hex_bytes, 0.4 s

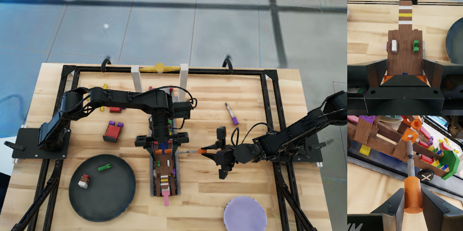R 135 942 269, -88 44 18, -7 -49 87, 17. L -18 911 235, 8 69 -72, -100 4 -7, 59. Camera 1037, 2 92 40, 100 -2 0

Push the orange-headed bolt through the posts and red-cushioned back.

800800800800800800FFF7EB7EE8247B57FB7ADC8D
